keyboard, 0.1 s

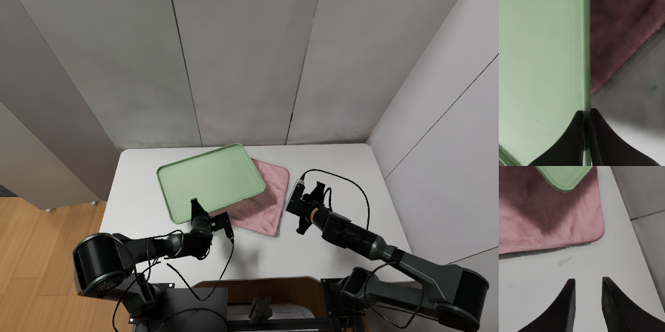R 183 751 362, -17 71 68, 36 -60 72, 20. L -144 856 353, -13 74 66, 28 66 -69, 6. Camera 981, 2 84 55, 100 -2 0

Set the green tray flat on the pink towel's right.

R> a8 f3 s1 q2 l1 x1 L> d4 r2 w2 e2 x6
